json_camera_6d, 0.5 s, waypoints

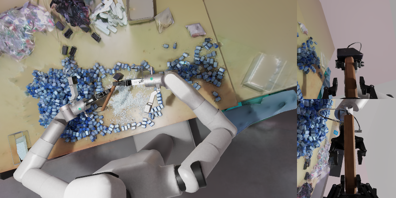R -146 -73 909, -98 6 21, -20 20 -96, 24. L -189 -39 929, 86 -43 -26, -19 20 -96, 48. Camera 1116, -21 -3 -98
{"right": {"position": [-0.146, -0.073, 0.909], "rotation": [0.098, 0.977, 0.187, -0.199, 0.204, -0.959], "gripper": 0.024}, "left": {"position": [-0.189, -0.039, 0.929], "rotation": [-0.470, -0.878, -0.093, -0.189, 0.203, -0.961], "gripper": 0.048}}

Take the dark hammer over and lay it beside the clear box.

{"right": {"position": [-0.146, -0.073, 0.909], "rotation": [0.097, 0.977, 0.188, -0.197, 0.204, -0.959], "gripper": 0.000}, "left": {"position": [-0.174, -0.047, 0.921], "rotation": [-0.469, -0.878, -0.098, -0.191, 0.209, -0.959], "gripper": 0.050}}
